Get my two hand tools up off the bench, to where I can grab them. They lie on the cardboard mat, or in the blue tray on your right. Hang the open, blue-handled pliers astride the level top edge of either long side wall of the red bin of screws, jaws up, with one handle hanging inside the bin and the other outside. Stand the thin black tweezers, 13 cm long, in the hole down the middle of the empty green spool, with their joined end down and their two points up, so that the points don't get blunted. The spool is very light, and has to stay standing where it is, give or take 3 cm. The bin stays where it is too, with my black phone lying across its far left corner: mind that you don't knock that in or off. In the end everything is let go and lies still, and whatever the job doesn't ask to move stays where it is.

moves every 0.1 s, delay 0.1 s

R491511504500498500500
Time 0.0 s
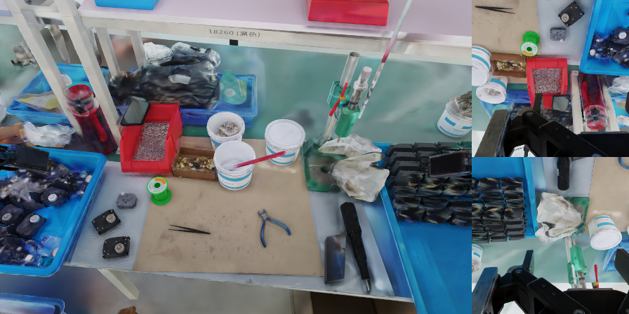C551 R591602321502587550400498508088e570563172 L410604328504588548400503504088e419563178

R482521509499496500500
R473530513499495499500
R467535517499494499500
R465536518498494500500
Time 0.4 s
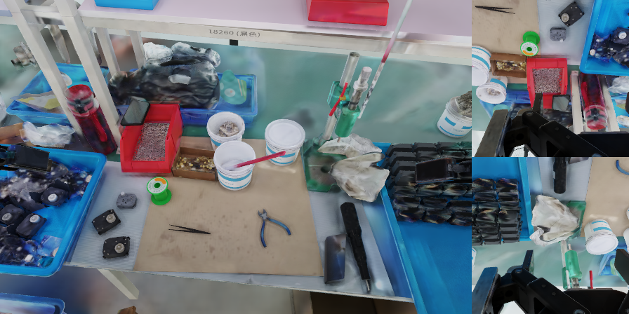C551 R586609323501587549400499503088e572562173 L410604328504588548400503504088e419563178

R472528515499496501500
R472527515499497501500
R470527516499497501500
R466530517499496501500
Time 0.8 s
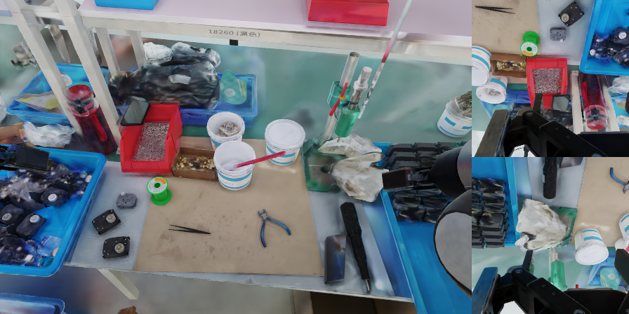C551 R578618327499588548400500497088e575558177 L410604328504588548400503504088e419563178

R471525515499497501500
R470526515498497502500
R469527516498497502500
R466530517498496502500
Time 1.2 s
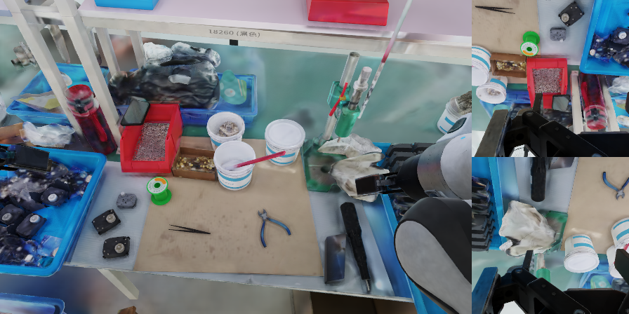C551 R570626330497589546400501492088e576552184 L410604328504588548400503504088e419563178

R471526515499497501500
R470528515499497501500
R469529516499497501500
R466532517498496501500
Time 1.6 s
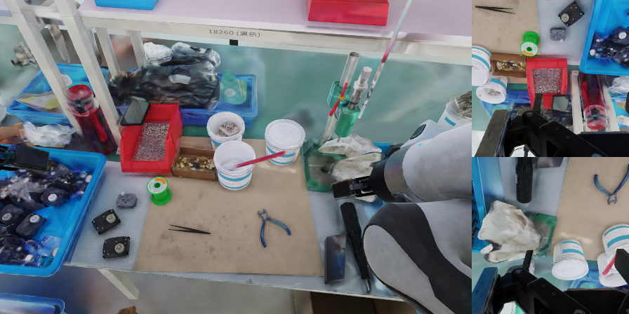C551 R562635334495589545401501486088e577546193 L410604328504588548400503504088e419563178

R471526514498497502500
R470528515498497502500
R469528517498497501500
R466530519498496501500
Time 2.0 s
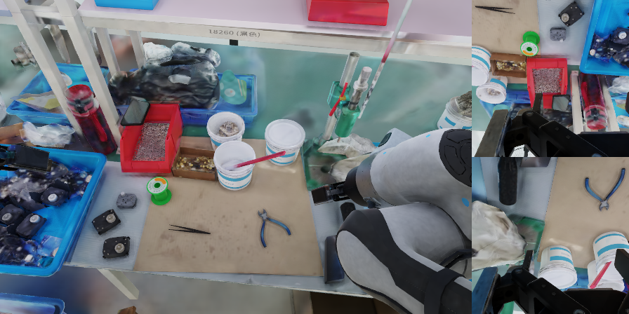C551 R554644337493590543402502481088e577541204 L410604328504588548400503504088e419563178

R470525517498497501500
R469527519498497501500
R469528521498497501500
R466531522498497502500
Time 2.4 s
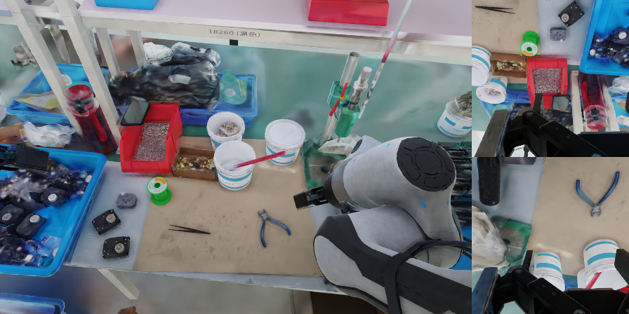C551 R547652340492591542403502476088e575538217 L410604328504588548400503504088e419563178

R471526519498498502500
R470529520498497502500
R470531521498497501500
R467534522498496501500
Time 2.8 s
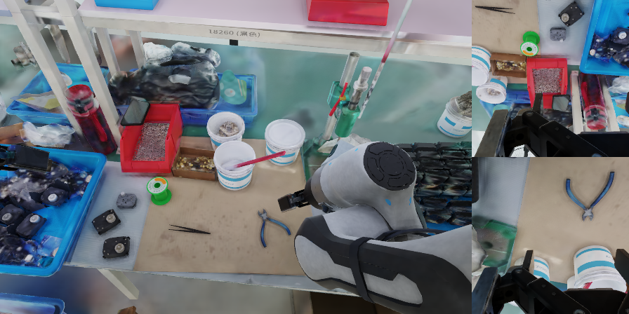C551 R540661344490591539404502471088e571536231 L410604328504588548400503504088e419563178

R472529519498497501500
R473532519499497501500
R474534520499497501500
R473536520499496501500
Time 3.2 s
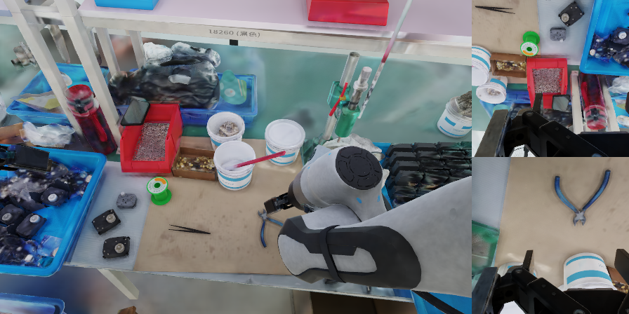C551 R532670347488592537406501466088e567537245 L410604328504588548400503504088e419563178

R478531518499497500500
R482530518
R485526517500499501500
R488523515
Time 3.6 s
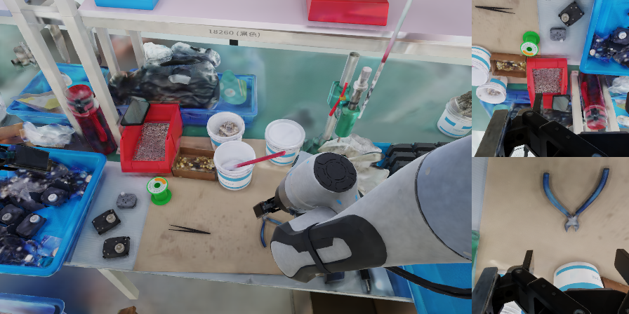C551 R527679350487593535407501463088e564540257 L410604328504588548400503504088e419563178

R489519513500499501500
R491516512
R492512511
R493510510
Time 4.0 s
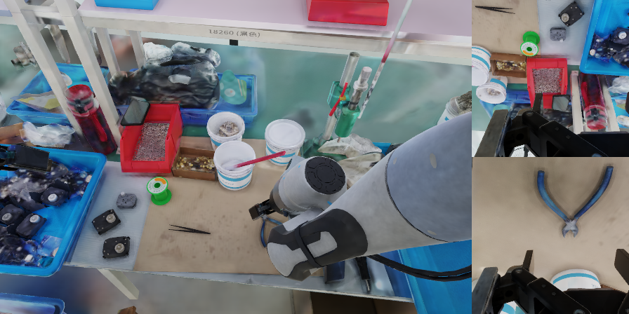C551 R525685352486593534408500462088e561543264 L410604328504588548400503504088e419563178

R494509509501499500500
R494508509
R494508509
R495506508
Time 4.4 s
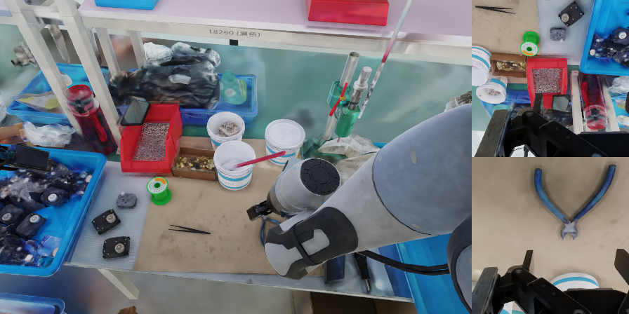C551 R524688353486593534408501461088e560544267 L410604328504588548400503504088e419563178

R496504507
R497502506
R498500506
R498499506
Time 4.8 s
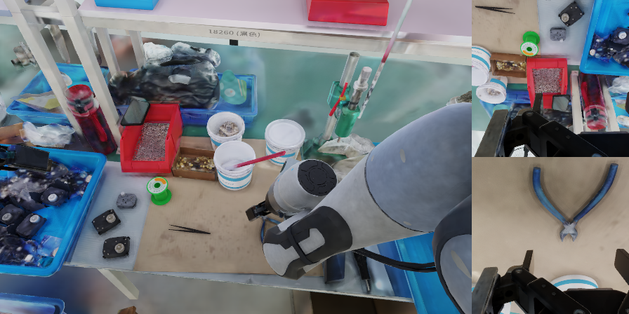C551 R523689353486593534408501461088e559545269 L410604328504588548400503504088e419563178

R498500505
R498500503
R499501501
hold
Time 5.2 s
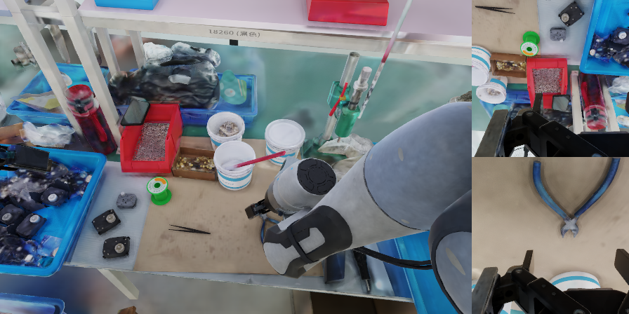C551 R523689355486593535408501461088e559546269 L410604328504588548400503504088e419563178

hold
hold
hold
hold
R499507502500500500484
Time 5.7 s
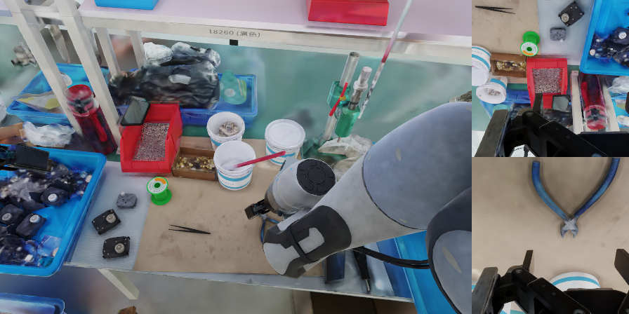C551 R523689355486593535408501461088e558546270 L410604328504588548400503504088e419563178

R497515504500500500484
R496522505500500500463
R495525506499500500478
R495524507499501500480
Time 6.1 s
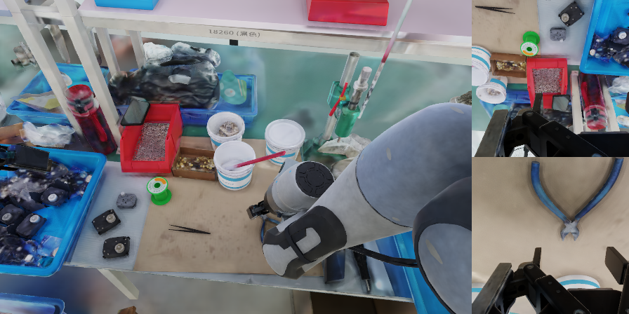C551 R522693355486593535408501461057e557548273 L410604328504588548400503504088e419563178

R496520507500501500494
R497514506
R498510504
R498508504
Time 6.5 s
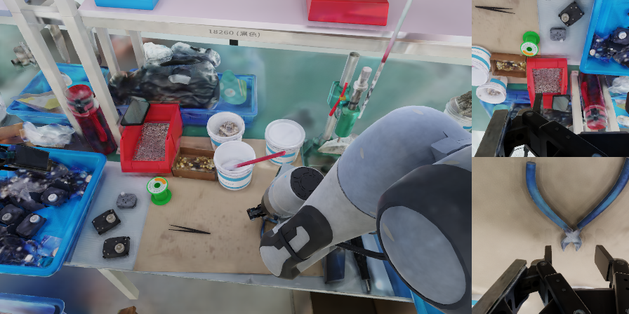C551 R521698357486593535408501461051e554552277 L410604328504588548400503504088e419563178

R498508504
R499506503
R499506503
R499507502
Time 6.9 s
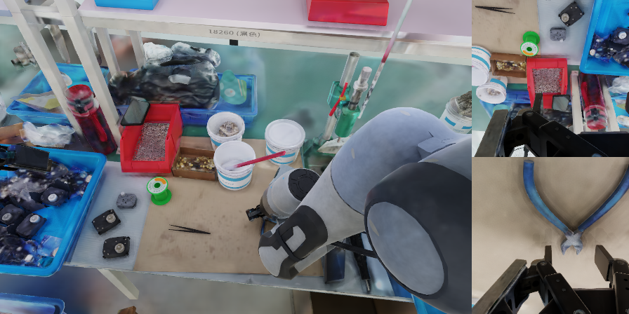C551 R521700357486593535408501461051e553553279 L410604328504588548400503504088e419563178

R500505502
R500503501
hold
hold
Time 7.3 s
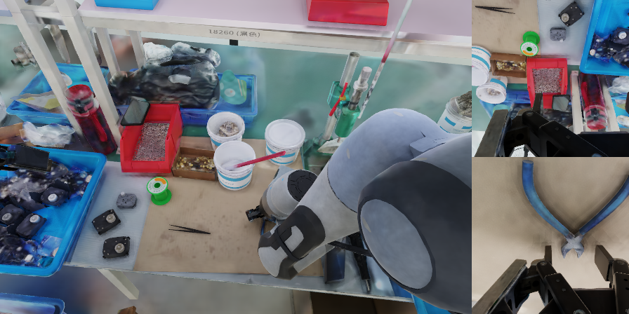C551 R521701358486593535408501461051e552554280 L410604328504588548400503504088e419563178

hold
hold
R500500500500501500460
R500500500500501500460
R500500500500501500460
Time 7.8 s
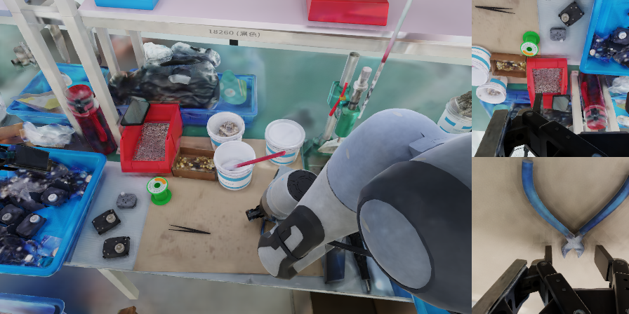C551 R521701358486593535408501462035e552554280 L410604328504588548400503504088e419563178

R500500500500500500465
R501500500500500500474
R501500500500499500475
R501500500500499500475
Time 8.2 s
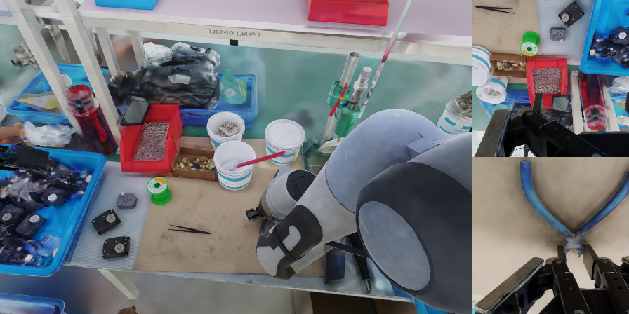C551 R521701358486593535407500462026e552554280 L410604328504588548400503504088e419563178

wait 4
R498498498500497500490
R495495496500495500490
R490493492500490500490
R486492489500485500490
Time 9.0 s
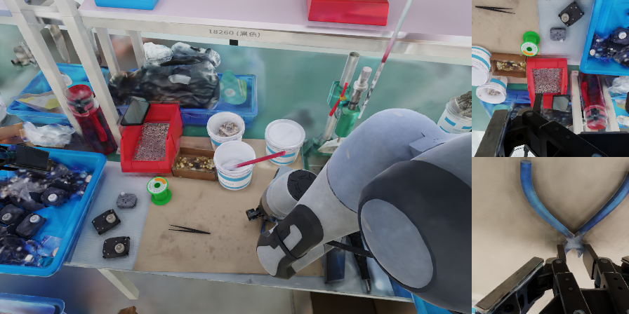C551 R520701358485593535409501459026e554554281 L410604328504588548400503504088e419563178

R483492485499481500490
R483492484499479500490
R487494485500481499490
R490496486500484499490
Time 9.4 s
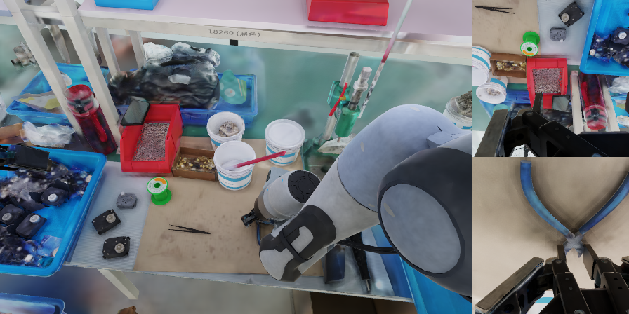C551 R514700354477592532418499442026e558554282 L410604328504588548400503504088e419563178

R493500487499487498490
R493504487499489498490
R496505489498493498490
R499504491498495498490
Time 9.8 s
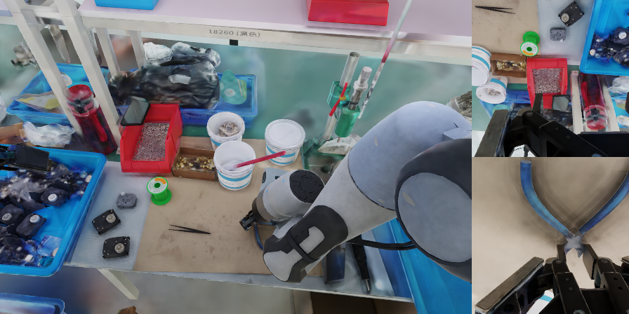C551 R512700353475592530424500434026e561554283 L410604328504588548400503504088e419563178

R500503493499497499526
R501502494499498499526
R501501495499498499526
R501501495499498499519
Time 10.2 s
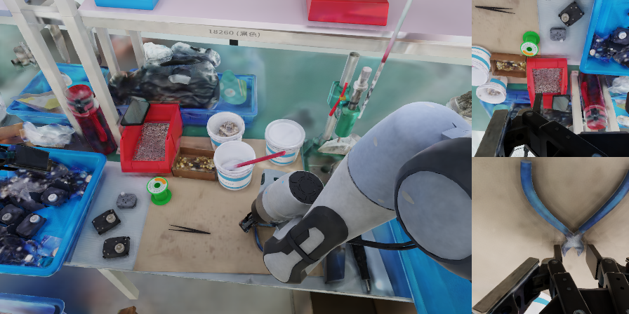C551 R511701352474592529426500433045e561554284 L410604328504588548400503504088e419563178

R501501495499499499506
R501501496
R500500497
R500500497
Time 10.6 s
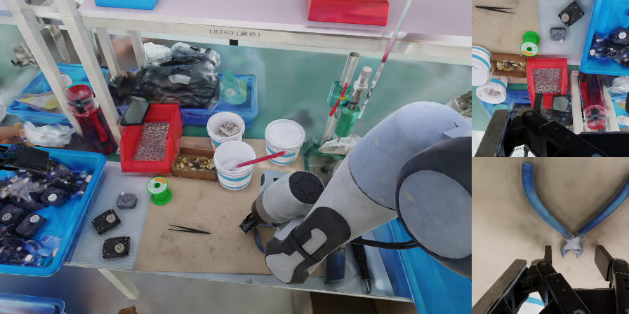C551 R511701351475592528427501432051e561554284 L410604328504588548400503504088e419563178

R500499498
R500499498
hold
hold
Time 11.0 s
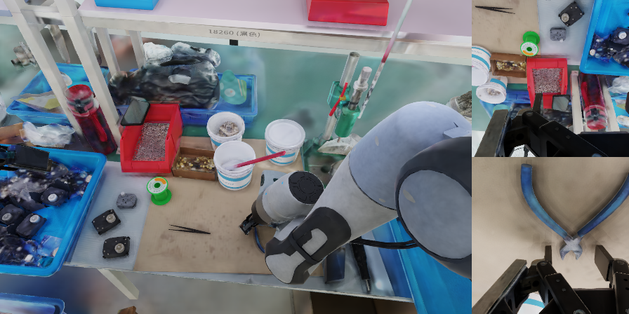C551 R511701351475593528426500432051e562554284 L410604328504588548400503504088e419563178

R500493499496500497510
R500488499493500493510
R501482501489500489519
R502476506487500485510
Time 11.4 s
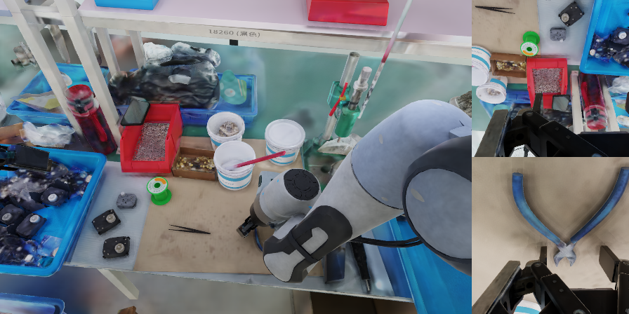C551 R511702348479596520427499432061e563553283 L410604328504588548400503504088e419563178

R502476508485500483515
R501480507483501483507
R497485505482501484512
R494489504482501485507
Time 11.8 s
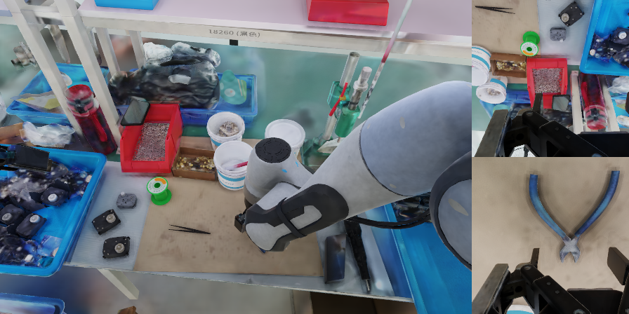C551 R515696349500600504427503432076e564551280 L410604328504588548400503504088e419563178

R491493504481501486512
R487498503480501487507
R484504504485501493506
R482509505490501498500
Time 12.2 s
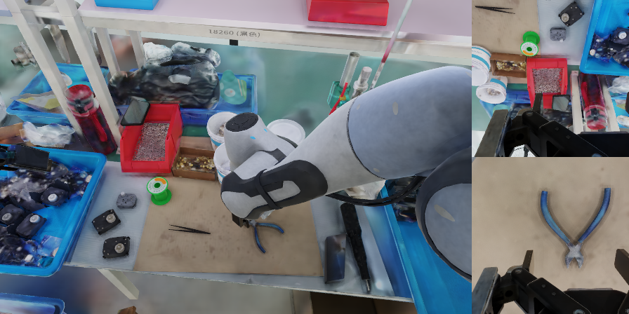C551 R516691349518598488427505431088e561553282 L410604328504588548400503504088e419563178

R484512504494502501500
R488510502496502502500
R490507502497502502500
R490504502497501502500
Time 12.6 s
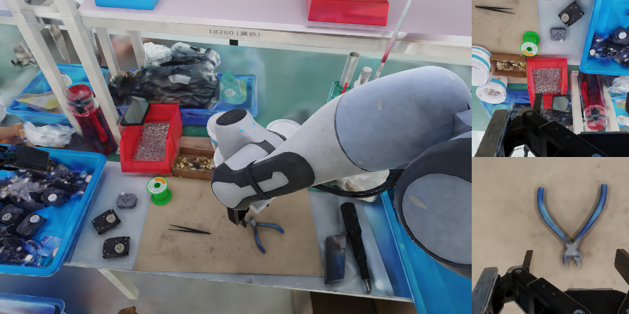C551 R515694349519597485427503432088e560556285 L410604328504588548400503504088e419563178

R490503502498501502500
R492502502
R496502501
hold
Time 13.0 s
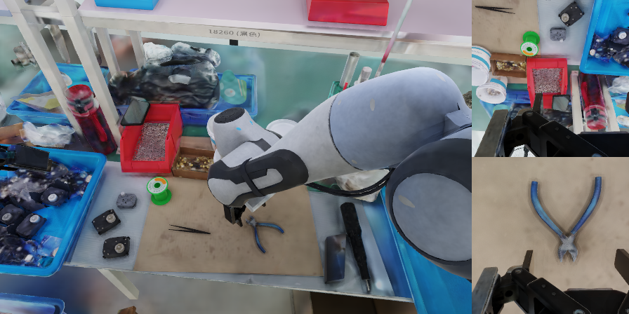C551 R512694350517597483425501433088e559557286 L410604328504588548400503503088e419563178

hold
R502499500
hold
hold
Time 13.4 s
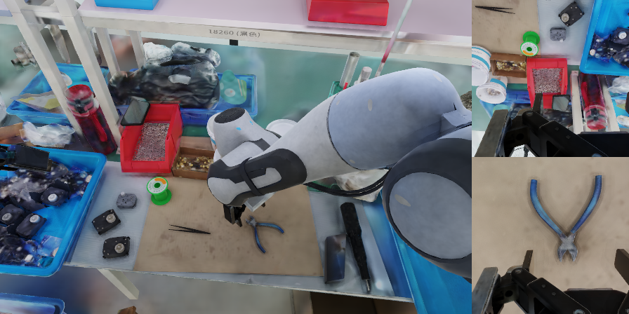C551 R512695350517597483426501433088e559558287 L410604328504588548400503503088e419563178

hold
hold
R502505500500500500470
R502510500500500500470
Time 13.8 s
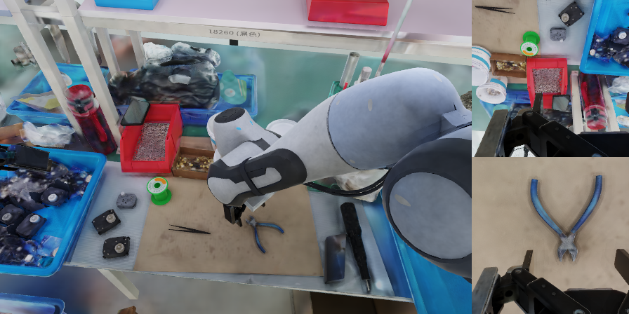C551 R512695350517597483426501433088e559558287 L410604328504588548400503503088e419563178

R502511500500501500470
R502514500500501501479
R501514501500500501493
R500514502501500501494
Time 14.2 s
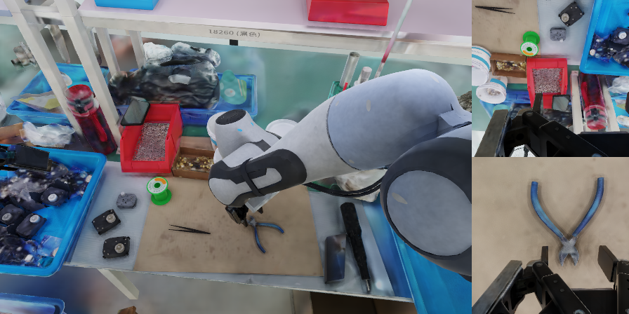C551 R513697349517597481426500433052e559559288 L410604328504588548400503503088e419563178

R500515502
R500515502
R500512502
R500511502
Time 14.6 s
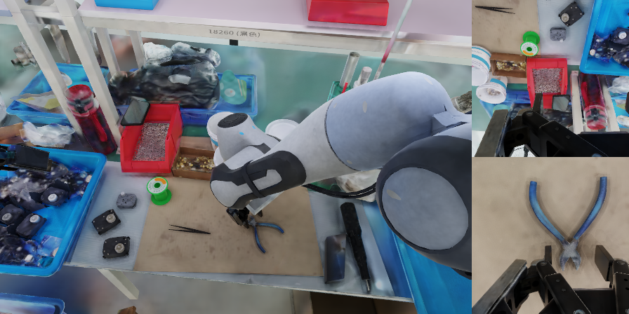C551 R514700349516597480425499433051e559560289 L410604328504588548400503503088e419563178

R499509503
R499507503
R499506503
R500505503
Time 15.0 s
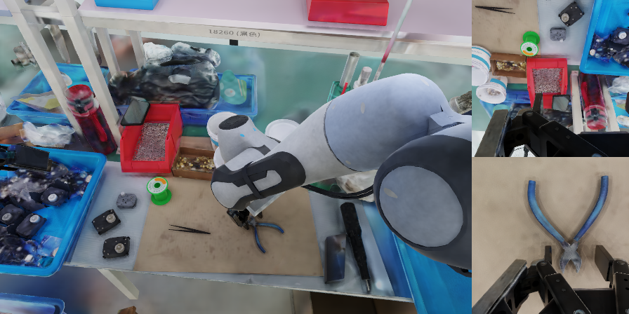C551 R514701349516597480425499434051e559560290 L410604328504588548400503503088e419563178

R500505503
R500505504
R500505503
R501504501
R501503500
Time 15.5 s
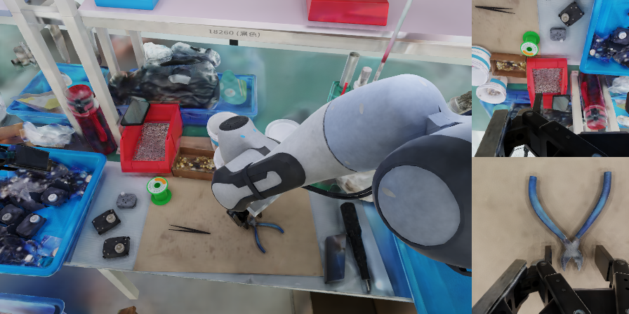C551 R513702350516597482426499433051e559561290 L410604328504588548400503503088e419563178

hold
hold
hold
hold
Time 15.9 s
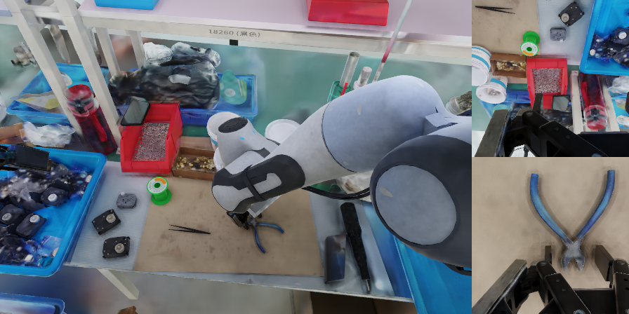C551 R513702350516597482427500432051e559561290 L410604328504588548400503503088e419563178

hold
hold
hold
hold
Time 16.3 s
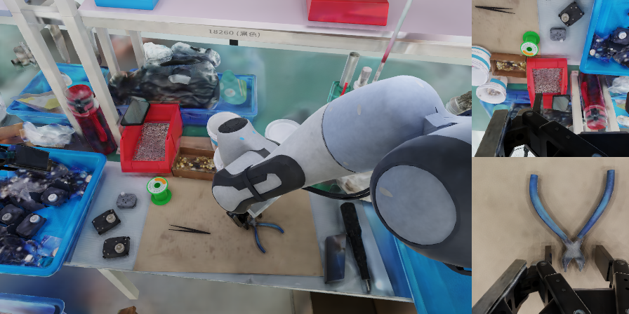C551 R513702350516597482426500433051e559561290 L410604328504588548400503503088e419563178

R500498499
R500498500
R500498500
R500498500
R501498500
R501498500
R501498500
R501498500
R501498500
R501498500500500500460
R501498500500500500460
R501498499500500500460
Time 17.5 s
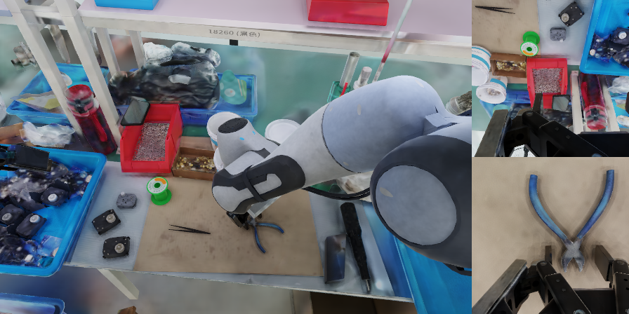C551 R513702350516597482426500433036e559561290 L410604328504588548400503503088e419563178

R501499499500500500464
R501500499500500500474
R500500499500500500474
R500500499500500500474
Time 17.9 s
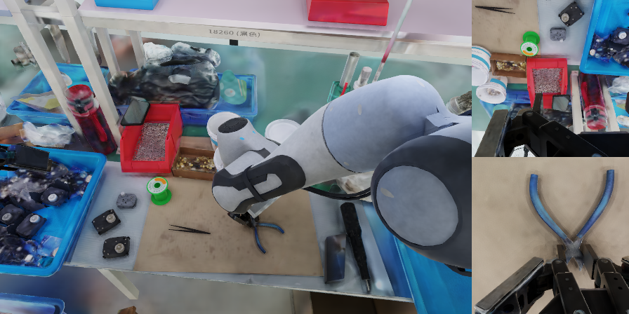C551 R514702350516597482426500433026e559560289 L410604328504588548400503503088e419563178

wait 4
R498486502501501500490
R497472503502502501490
R492451508508505503490
R487435509512507505490
R480426511515510507490
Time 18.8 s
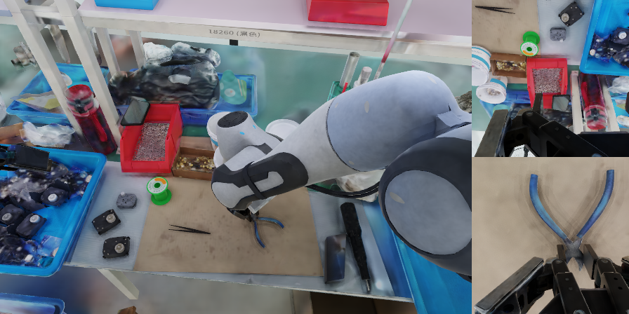C551 R512693354515598489424504435026e559556284 L410604328504588548400503503088e419563178

R477424512517511508490
R472429516518512508490
R467436520519512509490
R459446524519513509490
